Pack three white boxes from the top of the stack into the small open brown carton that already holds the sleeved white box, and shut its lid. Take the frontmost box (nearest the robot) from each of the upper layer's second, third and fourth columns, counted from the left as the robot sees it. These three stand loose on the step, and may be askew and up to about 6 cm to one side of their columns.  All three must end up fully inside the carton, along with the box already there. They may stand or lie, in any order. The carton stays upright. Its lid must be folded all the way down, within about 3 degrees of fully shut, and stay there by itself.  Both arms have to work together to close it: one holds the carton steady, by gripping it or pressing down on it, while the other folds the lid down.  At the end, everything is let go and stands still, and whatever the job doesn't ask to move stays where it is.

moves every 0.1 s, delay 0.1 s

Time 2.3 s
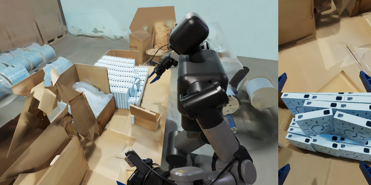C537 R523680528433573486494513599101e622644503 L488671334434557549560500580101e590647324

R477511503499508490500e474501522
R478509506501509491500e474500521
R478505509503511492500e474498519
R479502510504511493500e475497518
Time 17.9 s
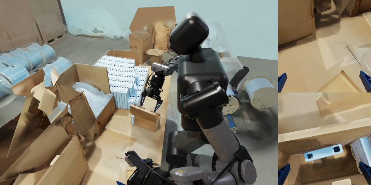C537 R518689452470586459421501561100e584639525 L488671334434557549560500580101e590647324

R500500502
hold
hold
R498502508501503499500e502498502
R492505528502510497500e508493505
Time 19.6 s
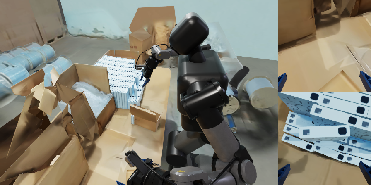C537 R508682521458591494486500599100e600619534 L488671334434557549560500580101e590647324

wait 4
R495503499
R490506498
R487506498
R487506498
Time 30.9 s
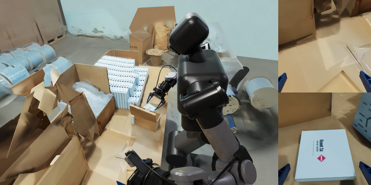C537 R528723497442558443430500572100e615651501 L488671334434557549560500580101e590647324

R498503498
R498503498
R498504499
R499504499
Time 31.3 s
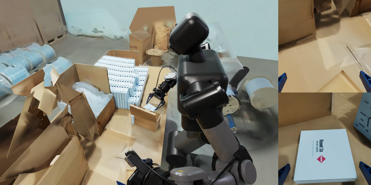C537 R527725496442558443430500572100e614651501 L488671334434557549560500580101e590647324

R499504498
R498504498
R498504498e497499504
R499503499e498499504
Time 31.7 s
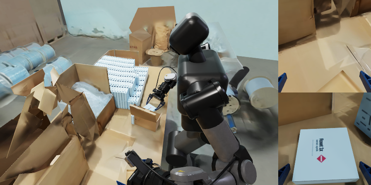C537 R527726496441557443430500572100e613652501 L488671334434557549560500580101e590647324

hold
hold
hold
hold
R500500500500499500460
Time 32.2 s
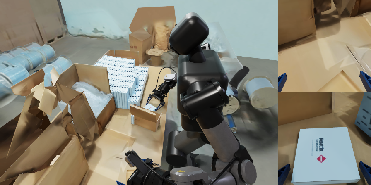C537 R527727496441558443430500572100e613652502 L488671334434557549560500580101e590647324

R500500500500499500460
R499500500500500500460
R500500500500500500460
R500499500500500500460
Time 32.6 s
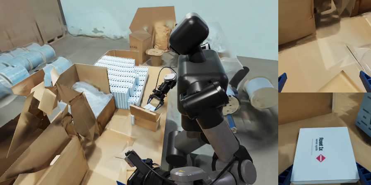C537 R527727496442558442430500571084e613651502 L488671334434557549560500580101e590647324

R500500500500500500460
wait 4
R498495500502498502490e500499501
R495484500506492507490e502497503
R491469500513483514490e504494507
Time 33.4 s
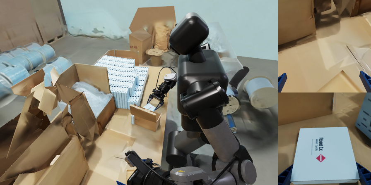C537 R526725495442557442428497569084e613651502 L488671334434557549560500580101e590647324

R489457500519476520490e505491509
R490448496523471525490e507489511
R495444492526467527490e509487512
R501444487529464527490e509485512
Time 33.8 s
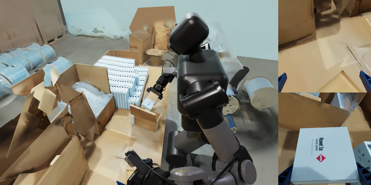C537 R522707494447557438416457532084e615648506 L488671334434557549560500580101e590647324

R506447484529463526490e508485512
R510453481528463525490e507485512
R513461481526465522490e506486511
R515470483522470518490e505488509
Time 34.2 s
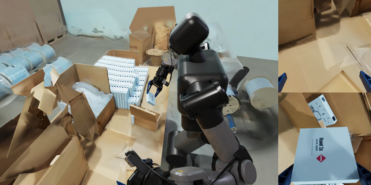C537 R525687487458565437439428467084e618642511 L488671334434557549560500580101e590647324

R513479487516477513490e503491507
R509489492510486507490e502494504
R504496497504494503490e501497502
hold
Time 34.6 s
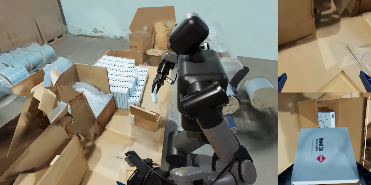C537 R529680482464571439465429439084e619639513 L488671334434557549560500580101e590647324

hold
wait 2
R498499498501499501490e498499502
R492499492504493505490e492499507
R484499482507485510490e482499514
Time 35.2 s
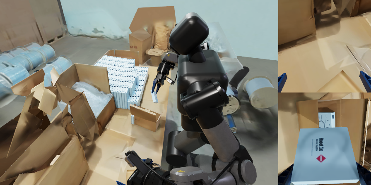C537 R529680482465571439468430437084e618638514 L488671334434557549560500580101e590647324

R478498473510478514490e473497520
R476498466513472518490e466494524
R478497462515468521490e462490525
R483498462516466522490e461485525
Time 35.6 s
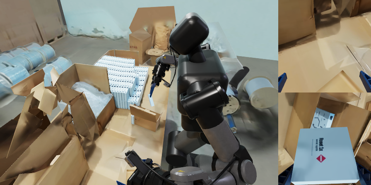C537 R520679471469574440506438421084e608636522 L488671334434557549560500580101e590647324

R488499465516465523490e461481524
R494501469516465523490e463477522
R499503475516467521490e466474519
R503503482515470519490e471473516
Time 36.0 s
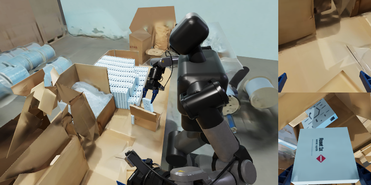C537 R516680458473578443561468427084e593628531 L488671334434557549560500580101e590647324

R504503488513473517490e477474513
R505503493511478513490e482477509
R504502496508484510490e488482506
R502501498504491506490e494488504
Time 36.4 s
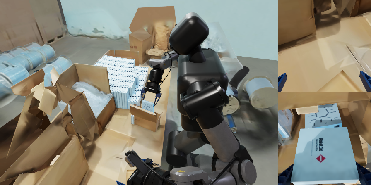C537 R518681454475581448585493448084e585619535 L488671334434557549560500580101e590647324

R501500499502496502490e498495502
hold
hold
R500499498
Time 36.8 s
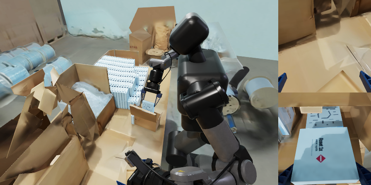C537 R518682454475582449589500455084e583617536 L488671334434557549560500580101e590647324

R501499498
hold
hold
hold
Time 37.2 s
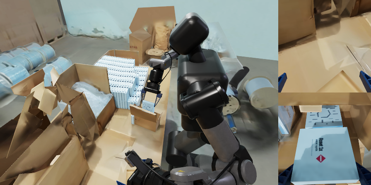C537 R518681454475582449590500456084e583617536 L488671334434557549560500580101e590647324

hold
R499503497
R497505495
R497507495
R497508497
R498510498
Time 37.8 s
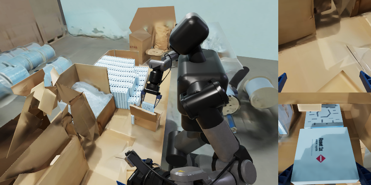C537 R517684452475582449590500456084e582620535 L488671334434557549560500580101e590647324

R499512498
R500514499
R500515500
R500515500
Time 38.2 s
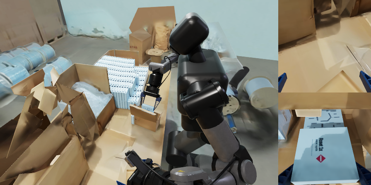C537 R517688452475582449590500456084e582623534 L488671334434557549560500580101e590647324

R500515500
R500515500
R500513500
R500513500
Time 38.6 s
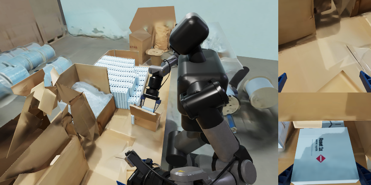C537 R517693452475582449590500456084e583626533 L488671334434557549560500580101e590647324

R500515500
R500515500
R500514500
R500513500
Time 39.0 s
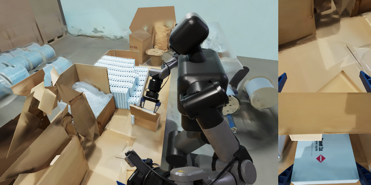C537 R517699452475582449590500456084e583629531 L488671334434557549560500580101e590647324

R500512500
R500509500
R500508500
R500508500
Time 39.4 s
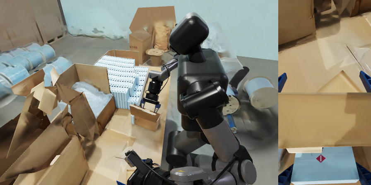C537 R517703452475582449590500456084e584631530 L488671334434557549560500580101e590647324

R500508500
R500507500
R500507500
R500506500
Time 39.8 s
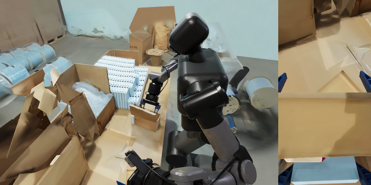C537 R517706452475582449590500456084e584632530 L488671334434557549560500580101e590647324

R500506500
R500505500
R500505500
R500505500
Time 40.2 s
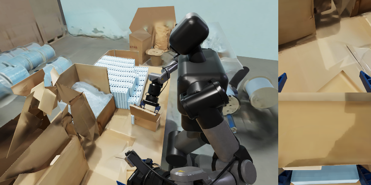C537 R517708452475582449590500456084e584633529 L488671334434557549560500580101e590647324

R500505500
R500504500
R499504500
R499504500
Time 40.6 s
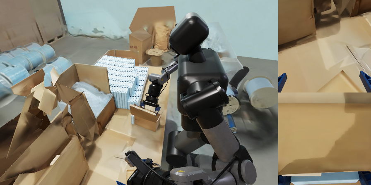C537 R517710452475582449590500456084e584634528 L488671334434557549560500580101e590647324

R500505500
R500504500
R500505500
R499504500
